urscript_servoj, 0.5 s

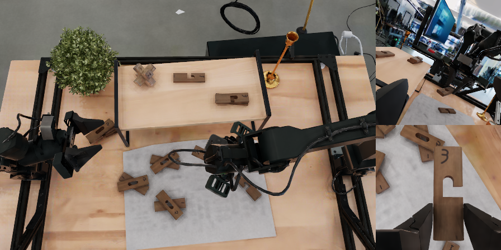R joints 8 99 78 -47 13 31, -7 -60 138, 20 38 -91, 90 -44 1, 28. L joints 3 0 1 9 -10 -26, 35 226 226, 21 -97 16, -88 -11 46, 80. Camera -201 26 926, 35 -2 -94, -2 -100 1
servoj([0.1394, 1.7278, 1.3666, -0.8214, 0.2347, 0.5393]) # right
rq_move(166) # right
servoj([0.0501, -0.0004, 0.0149, 0.1521, -0.1768, -0.4548]) # left
rq_move(0) # left

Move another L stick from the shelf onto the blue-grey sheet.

servoj([0.2805, 1.8104, 1.2933, -0.7911, 0.3410, 0.9069]) # right
rq_move(255) # right
